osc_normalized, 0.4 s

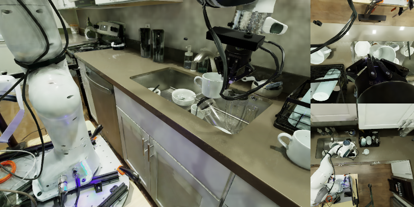R 467 -265 148, 1 10 -99, -1 99 10, 7. Camera -20 -489 354, 54 68 -50, 78 -62 0

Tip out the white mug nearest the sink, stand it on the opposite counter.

[0.251, 0.676, -0.002, -0.001, -0.007, 0.003, 1.00]
